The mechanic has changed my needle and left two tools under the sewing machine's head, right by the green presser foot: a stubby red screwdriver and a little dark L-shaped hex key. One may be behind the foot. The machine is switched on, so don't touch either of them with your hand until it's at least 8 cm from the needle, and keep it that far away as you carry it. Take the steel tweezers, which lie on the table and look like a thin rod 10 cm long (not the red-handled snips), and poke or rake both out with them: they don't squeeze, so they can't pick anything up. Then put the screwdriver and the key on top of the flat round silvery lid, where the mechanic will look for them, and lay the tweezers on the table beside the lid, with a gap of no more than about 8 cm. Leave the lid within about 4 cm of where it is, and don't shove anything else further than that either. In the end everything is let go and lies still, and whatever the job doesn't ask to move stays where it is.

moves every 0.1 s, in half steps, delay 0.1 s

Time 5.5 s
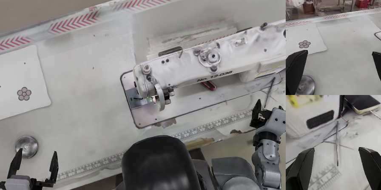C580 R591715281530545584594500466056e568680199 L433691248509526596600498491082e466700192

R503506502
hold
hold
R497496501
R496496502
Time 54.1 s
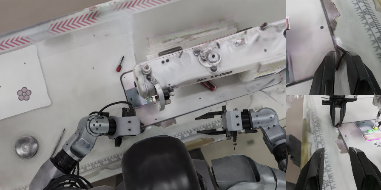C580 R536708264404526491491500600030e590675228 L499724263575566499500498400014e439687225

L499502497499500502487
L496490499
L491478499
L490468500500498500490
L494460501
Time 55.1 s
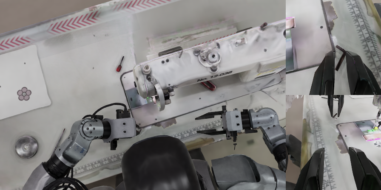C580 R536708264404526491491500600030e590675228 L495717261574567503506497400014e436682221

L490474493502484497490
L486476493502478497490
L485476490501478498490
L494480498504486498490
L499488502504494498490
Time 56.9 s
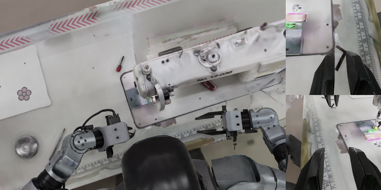C580 R536708264404526491491500600030e590675228 L491712260573566518525498403014e434677213

L450498548501456491490e509514472
L429498553501446491490e511516466
L408498556501436491490e515514461
L385500550500428493490e516512455
L362502538499422494490e520508450
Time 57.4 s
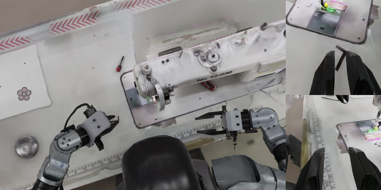C580 R536708264404526491491500600030e590675228 L477713270565561544559495420014e436680205

L345504520498418496490e522504447
L331504498497416498490e523498445
L324504473494416501490e526494445
L322500452495418504490e525488447
L330494433495422507490e525484449
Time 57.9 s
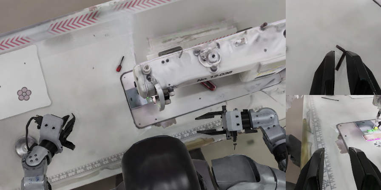C580 R536708264404526491491500600030e590675228 L443715270529563572595491470014e441680193

L345488422494428508490e525482454
L366482417496438509490e523482460
L390482419496448509490e520482468
L417484433496460509490e515484474
L449488455497474505490e510488485
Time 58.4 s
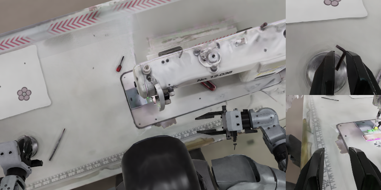C580 R536708264404526491491500600030e590675228 L414713254490566574599497517013e446676185

L472494473496486502490e506494492
L487500484497492501490
L495504487
L497502491
L498502492
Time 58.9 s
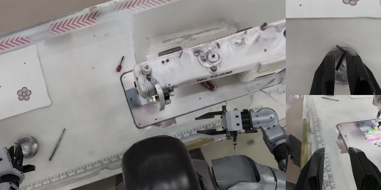C580 R536708264404526491491500600030e590675228 L409712250482566573597498525013e447675183

L498502492
L500502493
L499502494
hold
hold
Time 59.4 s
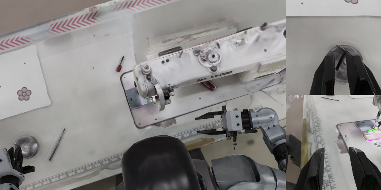C580 R536708264404526491491500600030e590675228 L409712249482567572597499526013e447675183

hold
L498514499
L497524501
L496532502
L495532504
L498522503
L499520502
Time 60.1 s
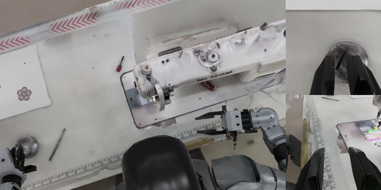C580 R536708264404526491491500600030e590675228 L409717249481567572596499527013e448677184

L499520502
L499514502500502500514
L501508503500502500509
L501502503502502501505
hold
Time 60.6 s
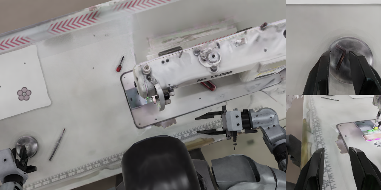C580 R536708264404526491491500600030e590675228 L409720249481567572596499526022e448679184

hold
hold
L502488501
L500476500
L501470498
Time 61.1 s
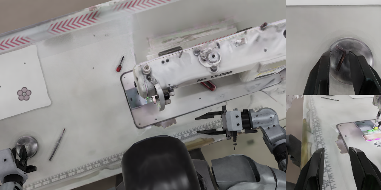C580 R536708264404526491491500600030e590675228 L408719249481567572597499526022e448678184

L502466501500500500512
L503464502500500500512
L503462502500500500507
L502468501
L502480501
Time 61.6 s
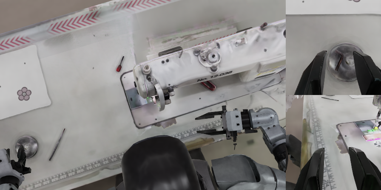C580 R536708264404526491491500600030e590675228 L408712249481567572597499526033e447675183

L502492501
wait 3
L503500502501502498500e499498502
L508504510502502497500e497502505
L514508522505504493500e496510509
L523514538507504490500e491518516
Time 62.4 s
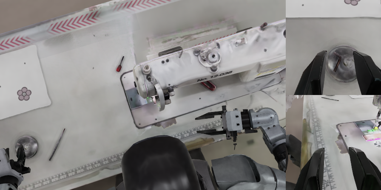C580 R536708264404526491491500600030e590675228 L409711250482566573597498525033e447675183

L532520549508506488500e490522522
L542526558509508484500e489526526
L553526568511512484500e487528533
L561526576510514482500e485530539
L572524582510516482500e486530544
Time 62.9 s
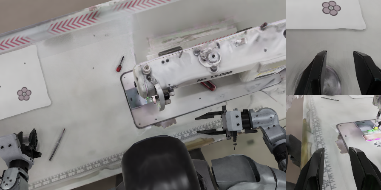C580 R536708264404526491491500600030e590675228 L418715262493561579597487519033e445680189

L582520586510518482500e485528550
L591516587507520483500e484526555
L598510587506522485500e485522560
L603506583505524486500e484518565
L607506577502526490500e486512566
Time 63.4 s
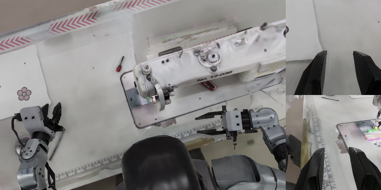C580 R536708264404526491491500600030e590675228 L435716283511555583597475504033e441686201

L609500571500526493500e487506569
L609498561499526497500e488500570
L606496551497526501500e491496569
L600496542497526505500e492490568
L593496535496524509500e493484566
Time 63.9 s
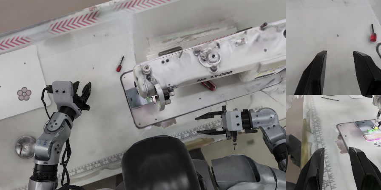C580 R536708264404526491491500600030e590675228 L458715298528553580595473485033e439687216

L582500525494522513500e496480563
L571500520494520515500e496476558
L560502515496518517500e497472554
L548502511496516519500e499470548
L538502509496514519500e499470543
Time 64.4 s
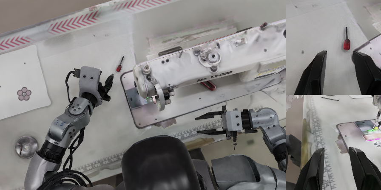C580 R536708264404526491491500600030e590675228 L473714303533559574594483471033e437683230

L529500508496510519500e502472540
L517500507496506519500e502472533
L511500505497504518500e501476527
L507498505500504514500e502478521
L503496507502504511500e501482516
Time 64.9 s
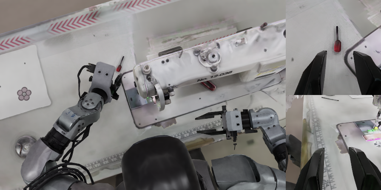C580 R536708264404526491491500600030e590675228 L478715304530566569593495465033e438677237

L503492509503502507500e501488513
L503490509e502492508
L502490508
L503488509
L503486509
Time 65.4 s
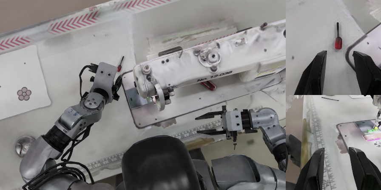C580 R536708264404526491491500600030e590675228 L478716304528568568593498464033e438676238

L502488508
L502494504
L501496503
hold
hold
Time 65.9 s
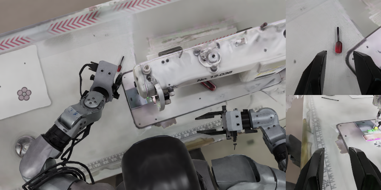C580 R536708264404526491491500600030e590675228 L478714305528566569593499464033e438676239

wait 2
L504510508500500500496
L507518515
L505524521
L501524520502496501500
L502524518
L502524518
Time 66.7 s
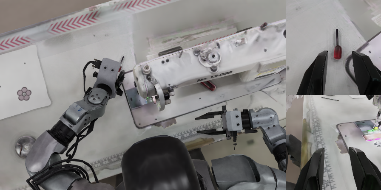C580 R536708264404526491491500600030e590675228 L480718308528566570594498465030e440678241

L499526512
L497524508
L496524502
L497524501
L498516499
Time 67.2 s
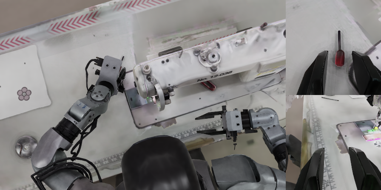C580 R536708264404526491491500600030e590675228 L481723311527566570594499466030e442680243

L498510499
L499506497499500502470
L501506496499500502470
L501504496499500502484
L501504496500500500489
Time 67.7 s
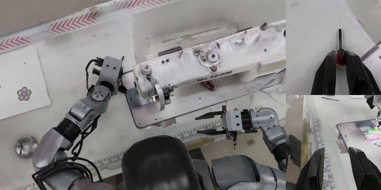C580 R536708264404526491491500600030e590675228 L480724311527566570594499466012e443681243

L501504496500500500489
L502504497500500500489
L496492495
L493480493
L493470493
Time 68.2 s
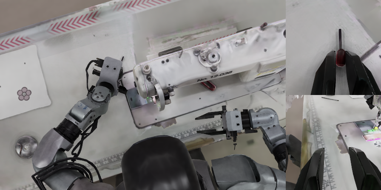C580 R536708264404526491491500600030e590675228 L480723310526566570594500466012e442681242

L494462498
L494458501
L493458500
L493458500
L494458498
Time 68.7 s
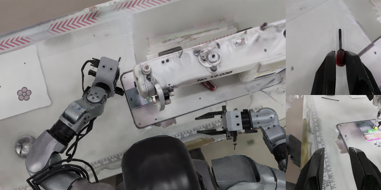C580 R536708264404526491491500600030e590675228 L478718308526567570594499466012e440677241

L497468501
L498480503
L499486504
L498488506
L498488506
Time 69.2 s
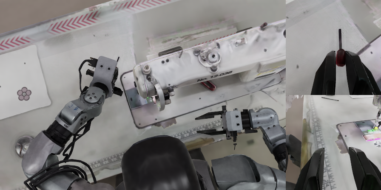C580 R536708264404526491491500600030e590675228 L478714308526567569594499465012e439675241

L498488506
L499492504
L499494504
L501496503
hold
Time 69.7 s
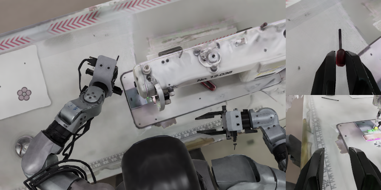C580 R536708264404526491491500600030e590675228 L478713308526566570594499466012e439675241

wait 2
Le500500500
L501500498499500497490e499504497
L505500496500502493490e500510493
L507500493499502487490e499518487
L510502490501502484490e501524481
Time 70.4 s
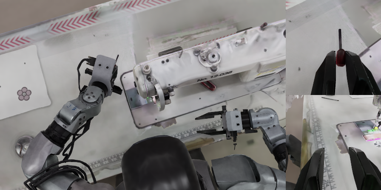C580 R536708264404526491491500600030e590675228 L478713308528565571594496466012e439676240

L507498490504502481490e502530477
L501494491505500479490e500532471
L494488491508498478490e501534467
L486490488508496478490e503534461
L477490484509494480490e503536453
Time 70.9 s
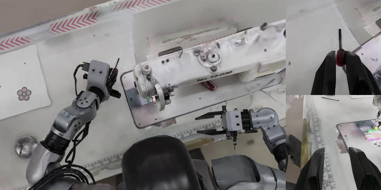C580 R536708264404526491491500600030e590675228 L478713305537559572593481468012e439683233

L464490482509490480490e505534447
L451492476509486484490e507532441
L437494471509484487490e509528438
L427498464508482491490e511522432
L416500456506478495490e513516429
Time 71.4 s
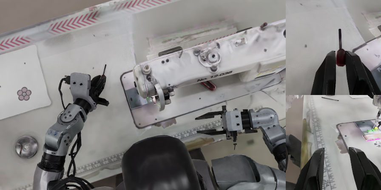C580 R536708264404526491491500600030e590675228 L468713300537550579592469477012e440690220

L410502447506478499490e514510427
L405506437502476504490e516504424
L401506429499476509490e518498425
L403506418495476511490e518492428
L403504411493478514490e520484429
